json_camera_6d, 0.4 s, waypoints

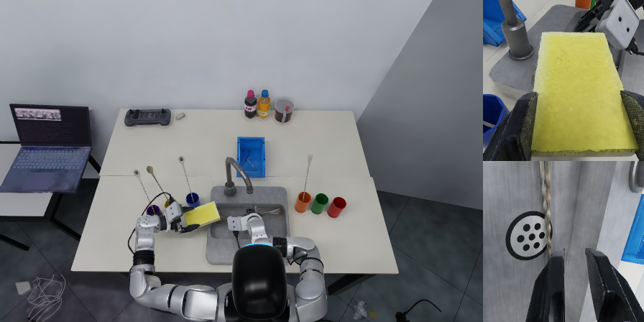R 31 198 1099, -11 -14 98, -13 -98 -15, 17. L -162 198 1003, 87 -7 49, 36 77 -52, 58. Camera 1086, -1 -54 -84
{"right": {"position": [0.031, 0.198, 1.099], "rotation": [-0.985, 0.143, -0.093, -0.127, -0.980, -0.154], "gripper": 0.017}, "left": {"position": [-0.162, 0.198, 1.003], "rotation": [0.345, -0.629, -0.696, 0.360, 0.774, -0.521], "gripper": 0.058}}

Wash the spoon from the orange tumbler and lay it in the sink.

{"right": {"position": [0.111, 0.206, 1.060], "rotation": [-0.925, 0.163, -0.344, 0.033, -0.866, -0.499], "gripper": 0.032}, "left": {"position": [-0.162, 0.198, 1.003], "rotation": [0.344, -0.629, -0.698, 0.359, 0.774, -0.521], "gripper": 0.035}}
